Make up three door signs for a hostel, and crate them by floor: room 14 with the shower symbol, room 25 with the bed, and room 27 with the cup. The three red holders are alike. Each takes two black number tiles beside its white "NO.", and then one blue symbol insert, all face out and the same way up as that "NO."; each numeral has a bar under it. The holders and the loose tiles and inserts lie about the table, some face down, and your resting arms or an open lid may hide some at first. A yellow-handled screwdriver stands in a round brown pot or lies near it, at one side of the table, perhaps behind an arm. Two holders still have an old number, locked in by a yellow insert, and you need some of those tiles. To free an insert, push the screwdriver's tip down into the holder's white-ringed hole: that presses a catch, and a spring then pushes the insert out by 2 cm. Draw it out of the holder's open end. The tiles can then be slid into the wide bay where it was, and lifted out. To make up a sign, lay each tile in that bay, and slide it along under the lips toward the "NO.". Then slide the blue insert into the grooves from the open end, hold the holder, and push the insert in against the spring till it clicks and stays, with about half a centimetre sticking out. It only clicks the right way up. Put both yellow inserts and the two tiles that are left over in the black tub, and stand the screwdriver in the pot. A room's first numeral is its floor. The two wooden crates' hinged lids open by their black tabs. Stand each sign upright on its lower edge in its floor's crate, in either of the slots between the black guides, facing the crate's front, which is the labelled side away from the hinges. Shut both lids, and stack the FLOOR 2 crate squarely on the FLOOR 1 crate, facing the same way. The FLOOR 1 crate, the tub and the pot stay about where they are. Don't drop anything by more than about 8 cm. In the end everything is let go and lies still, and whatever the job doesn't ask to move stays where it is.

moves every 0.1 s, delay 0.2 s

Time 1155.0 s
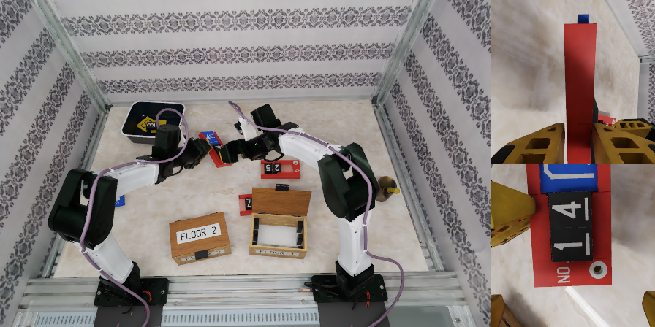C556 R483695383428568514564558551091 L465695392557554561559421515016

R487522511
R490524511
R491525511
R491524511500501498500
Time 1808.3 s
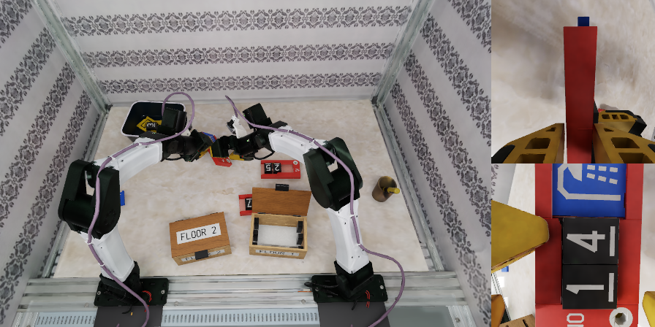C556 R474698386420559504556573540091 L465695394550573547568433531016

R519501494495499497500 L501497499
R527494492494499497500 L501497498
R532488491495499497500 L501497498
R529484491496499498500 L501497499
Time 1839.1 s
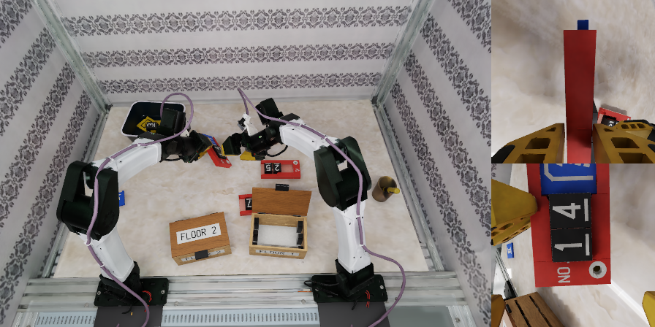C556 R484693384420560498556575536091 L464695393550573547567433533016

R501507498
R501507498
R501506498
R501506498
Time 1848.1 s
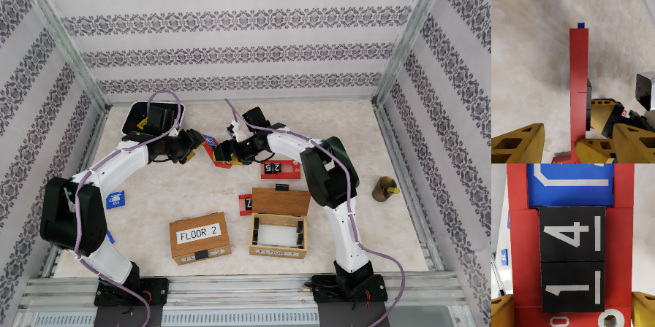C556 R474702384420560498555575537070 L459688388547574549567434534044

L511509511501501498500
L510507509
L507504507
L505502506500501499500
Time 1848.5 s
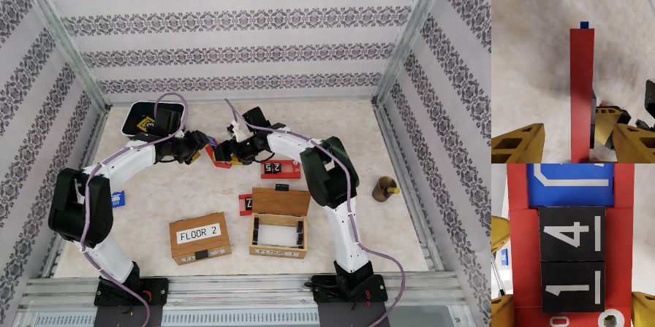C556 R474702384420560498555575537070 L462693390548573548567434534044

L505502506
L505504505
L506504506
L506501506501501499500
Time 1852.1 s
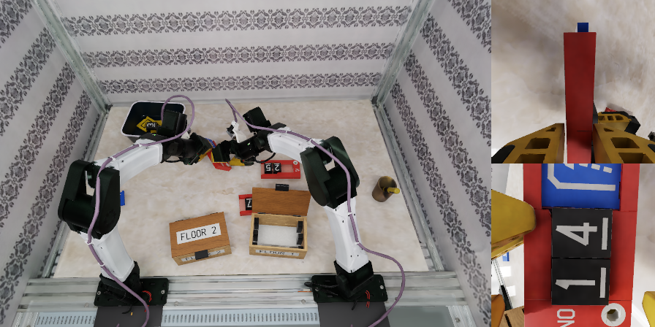C556 R477702383420560495555575537090 L464697392548575545567435536016

R532474498501504497500 L492483494
R524481498501505496500 L500482500504504498490
R519488499500506495500 L504485505505505498490
R519490501501508494500 L507486509507506498490
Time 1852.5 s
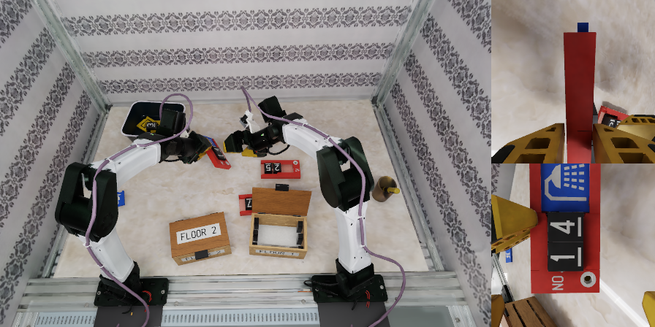C556 R486691387420560503556574538090 L464694392549574547567434534016

R518489503501508494500 L507487511507506498490
R512494502500507495500 L507492511506506499490
R508500501499506496500 L506496511505505499490
R504505500498505496500 L506500510504504500490
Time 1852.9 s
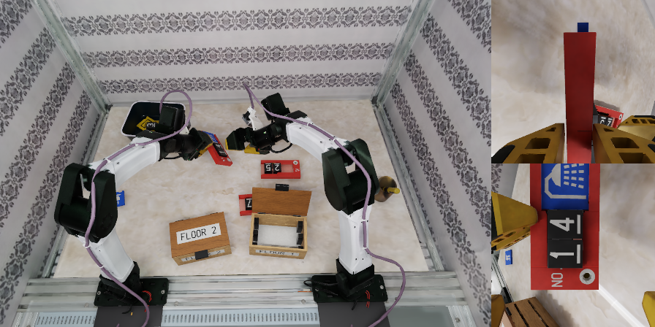C556 R487688387421561506558572539090 L466690393552571548566431530016

R502506499498504497500 L505503509503504500490
R500506500499503497500 L505503509503503500490
R498507500499503497500 L504502511504503500490
R497508500499502497500 L504502510504503500490
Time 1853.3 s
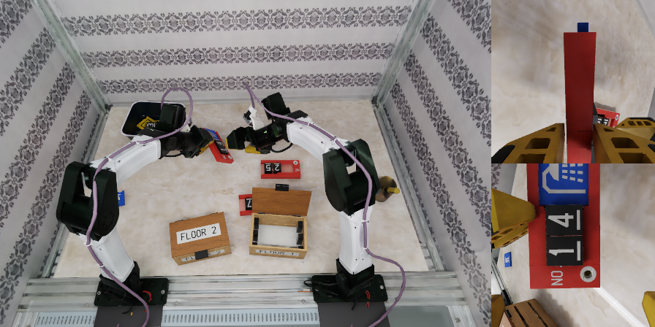C556 R487689387421561507559572537090 L466690395553570548566431528016

R499508501499503497500 L504501509504503500490
R501508502499503497500 L503501507504503500490
R502508503499503497500 L503500506504503500490
R502508503499503497500 L503500506503503500490
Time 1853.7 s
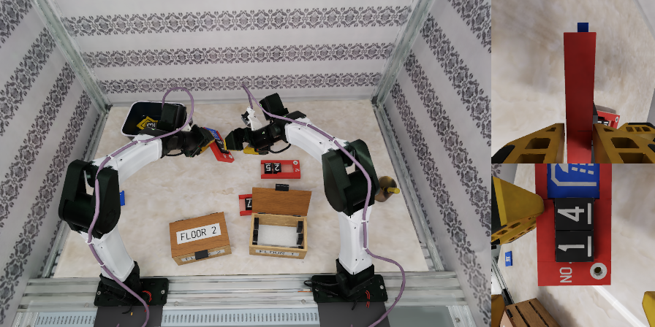C556 R486689386421561506559572538090 L467690396553570548566431528016

R502508503499503497500 L502501505502503500490
R502508503499503497500 L501501503
R502507502499503498500
R501506501
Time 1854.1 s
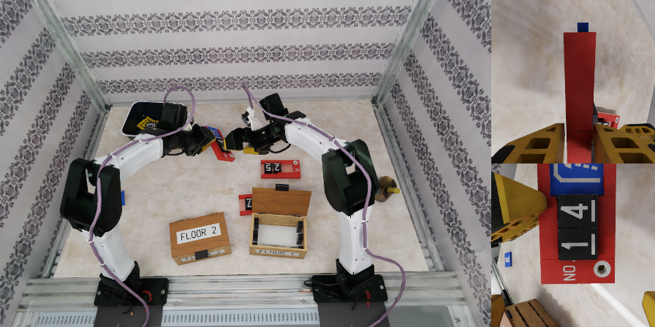C556 R486689386422562507560571537090 L468691397554569548567430524016

R501506500
R501504499
R500503500
R500501500
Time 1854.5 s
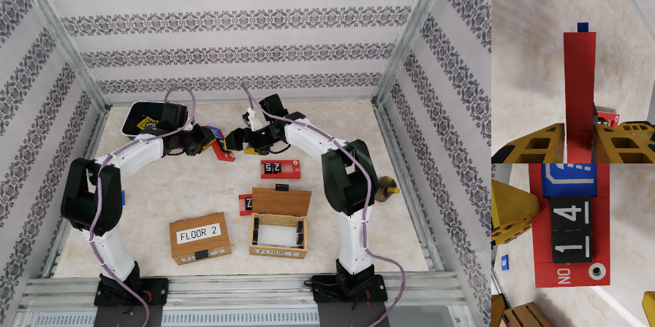C556 R487690387423563508561570536090 L468691397555568548567430523016

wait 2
R493503502501500501500
R486506505502500502500
R482511505
R483516504
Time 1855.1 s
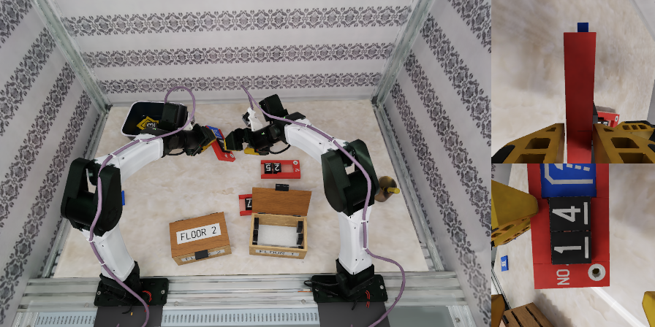C556 R486690387422563509561571536090 L468691397555568548567430523016

R487517503
R490514503
R494510504
R494510503
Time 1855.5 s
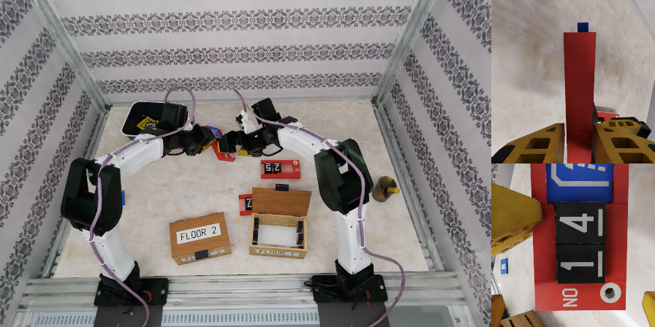C556 R481693387422561509560571537090 L468691397555568548567430523016

R495511502499500499500
R494513501
R493513500
R494510501
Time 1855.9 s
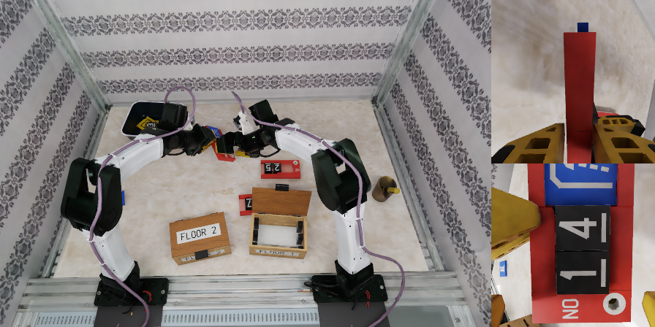C556 R479694387422561509560571537090 L468691397555568548567430523016

R496507502
R499505503
R500505503
R500506503
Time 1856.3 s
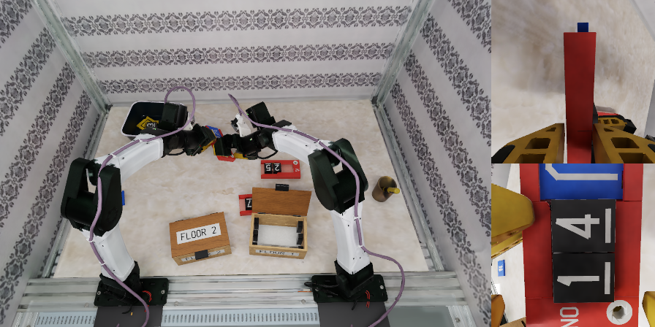C556 R477696387422562508560571537090 L468691397555568548567430523016

R500506503
R500505503
R500502502
R500499502
R500497502
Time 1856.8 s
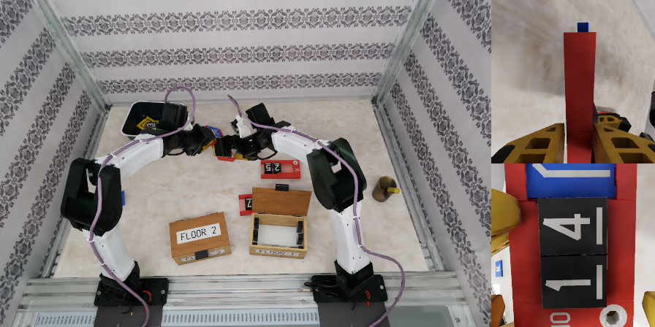C556 R477698387422563508561571537090 L468691397555568548567430523016

R500497502
R500497502
R500497501
R500497501
R500497501
R500497501
R500497501
R500497501500500501469
R500497501500500500469
R500498501500500500484
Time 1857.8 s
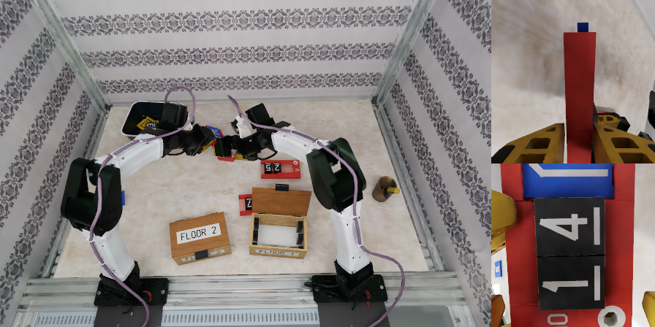C556 R477698387422562508561571537083 L468691397555568548567430523016

R500498501500500500491
R500498501500500500490
R500498501500500500490
R500498501
R499498501
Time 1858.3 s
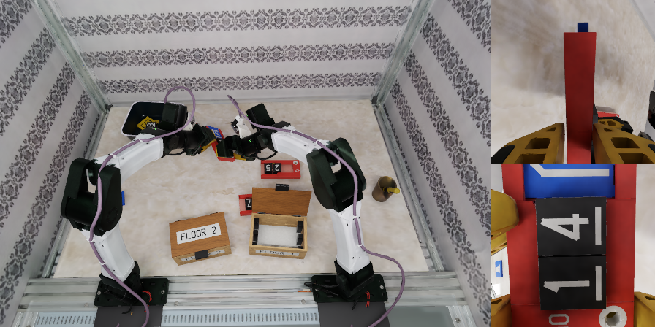C556 R477698387422562508560571537070 L468691397555568548567430523016

R499498501 L500500500500500500522
L500500500500500500522
L500500500500500500517
hold
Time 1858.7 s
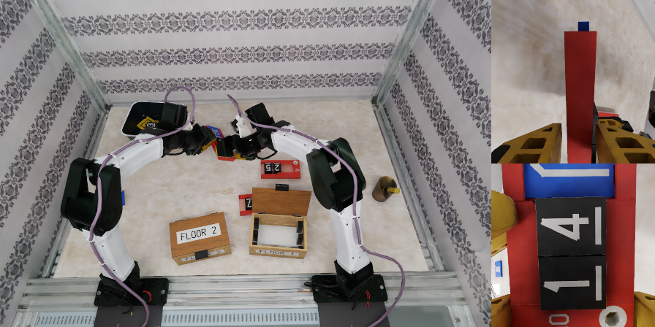C556 R477698387422563508561571536070 L468690397555568548567429523028

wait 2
L493497494499500501500
L487495487497500502500
L481486481497500502500
L477479477
L477478476
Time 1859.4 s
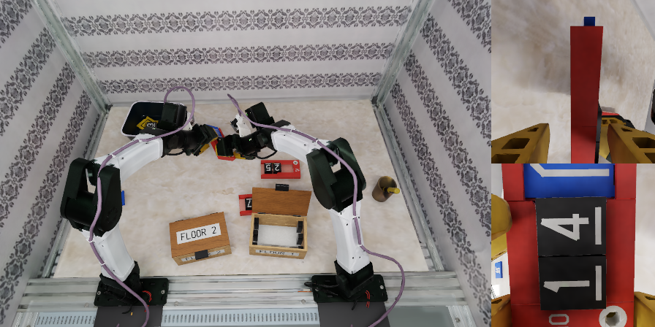C556 R477698388422563508561571536070 L467689396554569548567430525037

L483487478498502502500
L487495482497502502507
L489500486497501502507
L489498488498500502500
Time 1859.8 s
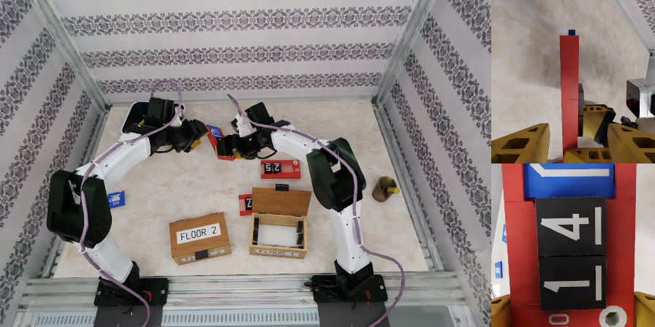C556 R477698388422563508561571536070 L462681394554567551566429523038

L493499491
L498502492
L501507494
L502509495
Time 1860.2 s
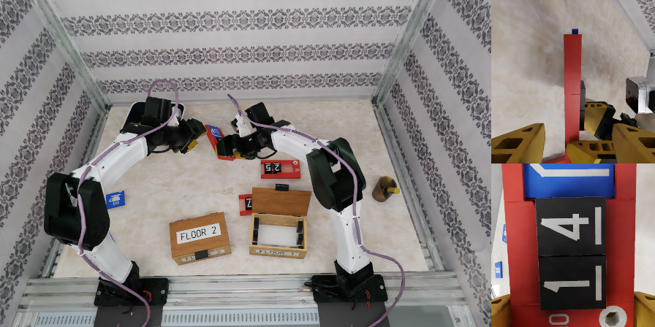C556 R477698388422563508561571536070 L461679393554567550566429524043

L503511497499501502500
L502511497
L502511497
L502511497
L502511497
L501511497
L500511497
L499511498
L498509499
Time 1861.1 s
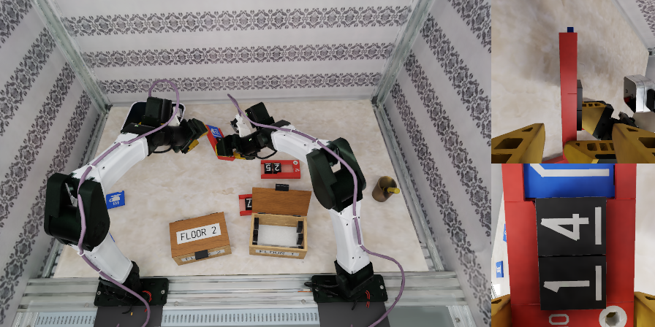C556 R477697387422562508560571536070 L461680392554567550566429523043

L499506500
L499504501
L499503500
L499502500
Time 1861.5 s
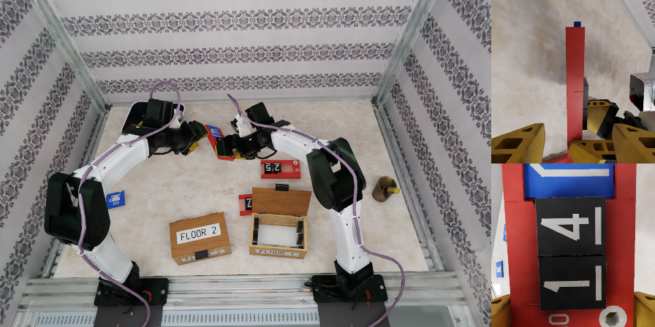C556 R477697387422562508560571536070 L461681392554568549567429524043

hold
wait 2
L505503505500501499500
L510507509501501498500
L513511511
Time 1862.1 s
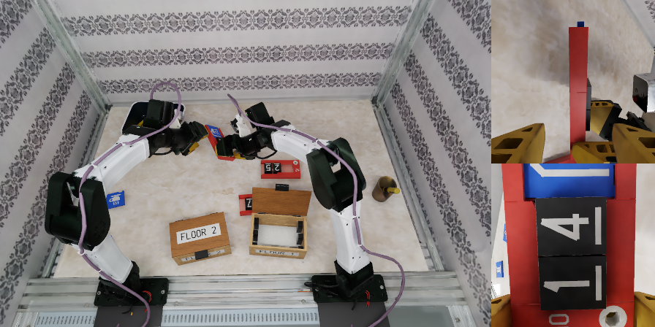C556 R477697387422562508560571536070 L461682392554568549567430524043

L513508511501501498500
L511505510
L509502509
L507498508
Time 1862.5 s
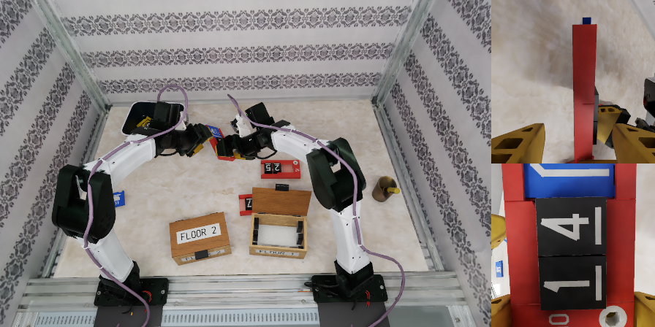C556 R477698387422562508561571536070 L465688394555569547568430523043

L506497507500499498500
L506497507
L506499507
L507497508
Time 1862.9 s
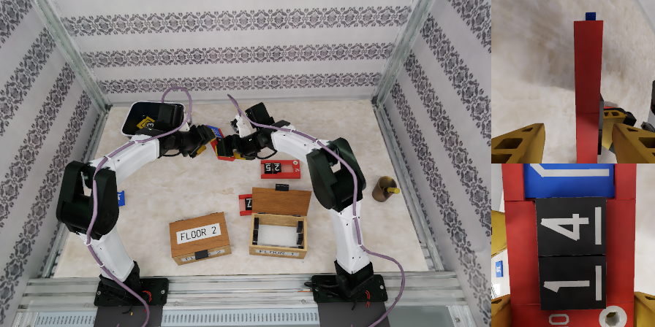C556 R477698387422562508561571536070 L466690395555569547568431523043

L507494509501498498500
L505492508501498498500
L503490508501498498500
L503487508502498497500
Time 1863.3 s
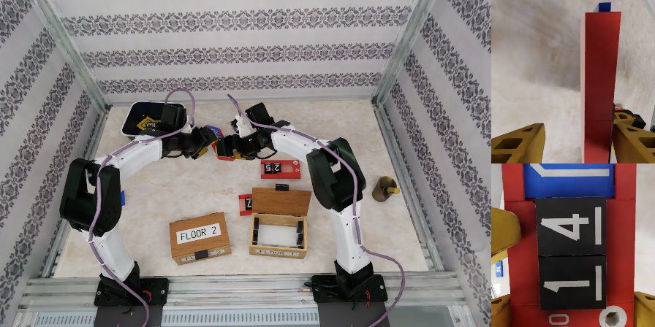C556 R477698387422562508561571536070 L467693395555571545569432523043

L503487508502498497500
L503487508502498497500
L502488507502498498500
L502491505
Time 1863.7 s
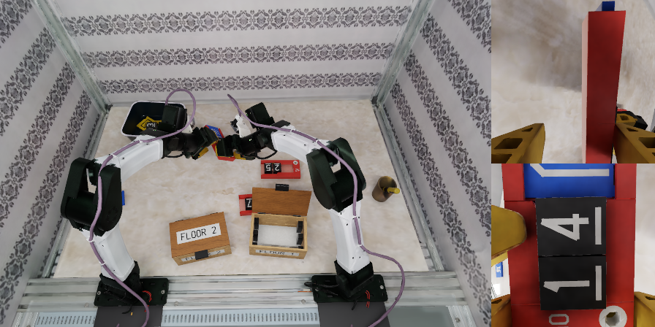C556 R477698387422562508561571536070 L467693396555570546569431523043

L501496502
hold
hold
hold
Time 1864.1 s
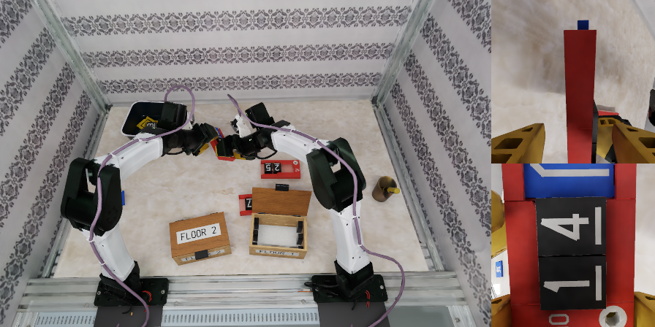C556 R477698387422562508561571536070 L468690397555569548567430523043

L500500499500500500465
L500500499500500500465
L500500499500500500482
L500500500500500500493
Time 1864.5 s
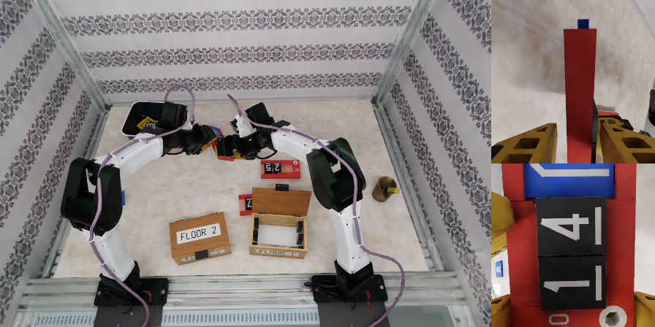C556 R477698387422562508560571536070 L468690397555569548567430523021

L500500500500500500493
L500500500500500500493
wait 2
R500500500500500500522
R500500500500500500522
R501501500500500500515
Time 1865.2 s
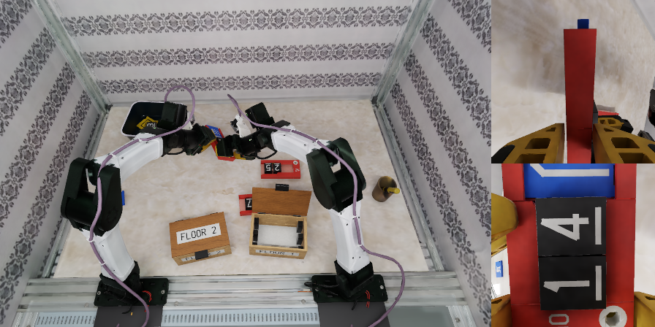C556 R477698387422562508560571537073 L468690397555569548567430524016

R502503498
R502503497
R502504497
R511500495497500498500
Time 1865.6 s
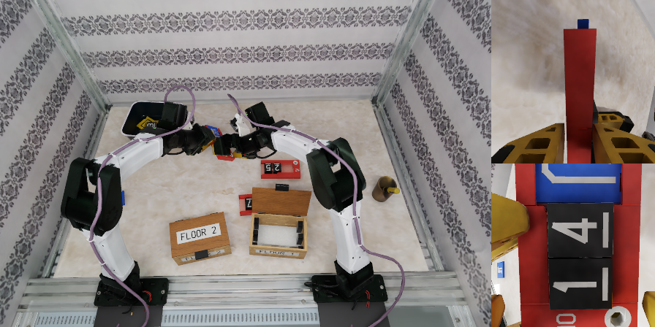C556 R476697388421561508559571538090 L468690397554569548568430524016

R520497492495499497500
R528489491496499497500 L497497497
R533480491496500498500 L494494496
R531473490 L492493495
R524474491 L491492494
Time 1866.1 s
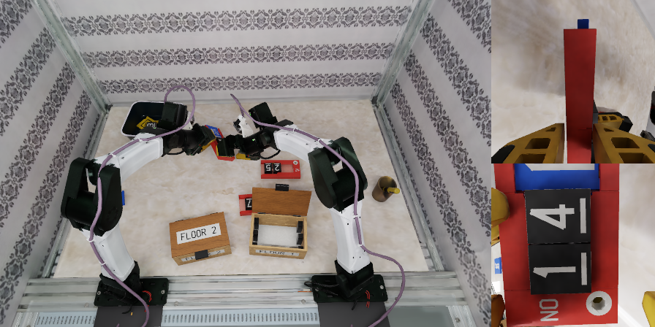C556 R481698387422563506560571537091 L468690397554569548568430524016

R518478493499500499500 L495491495
R514483494499501498500 L497490497502500499490
R512484496 L498489498503500498490
R506485497 L499491499503500498490
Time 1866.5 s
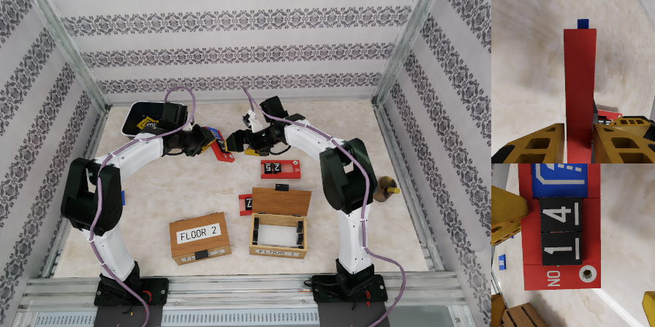C556 R487693387422563507561571536091 L467691397554570547568431525016

R501486498 L499492500503500499490
R497486498 L500493501503500499490
R495488498502500500500 L500495502503500499490
R494489499 L500496503503500499490
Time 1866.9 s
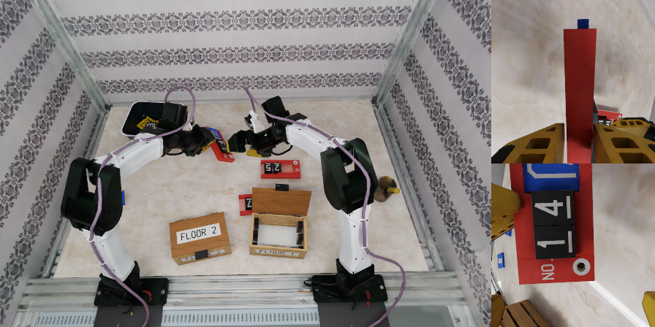C556 R489693387423564506561571535091 L467691397554570547568431525016

R493490499 L500497503503500499490
R493490499 L500497503503500499490
R494490500 L500497503503500499490
R496490501 L500497503503500499490
R497490502 L500497502503500499490
R497490502 L500498502
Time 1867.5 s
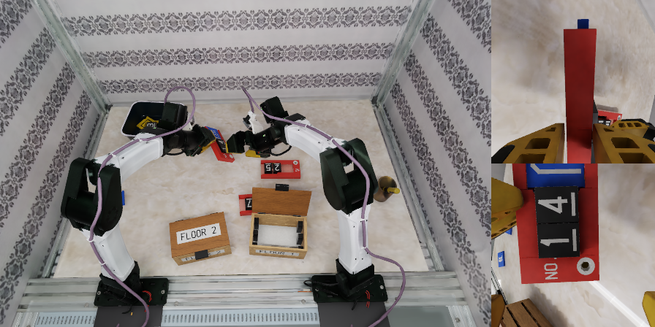C556 R487693386423564506561571535091 L468691397554570547568431525016

R498490503
R499490504503501501500
R500490504503501501500
R500491503 L499498499
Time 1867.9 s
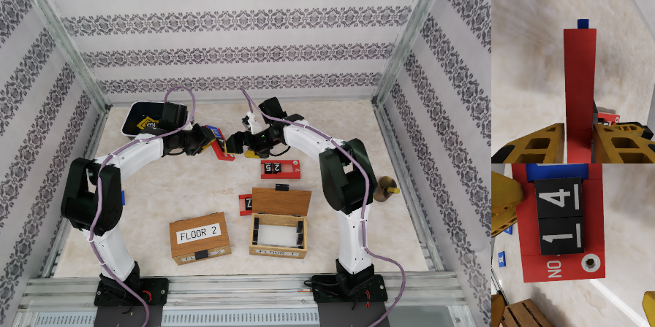C556 R487693386423564506562571535091 L468691397554569549567430524016

R500494503 L499498499
R500497502 L499498499
L499497500
R501502500 L499497500
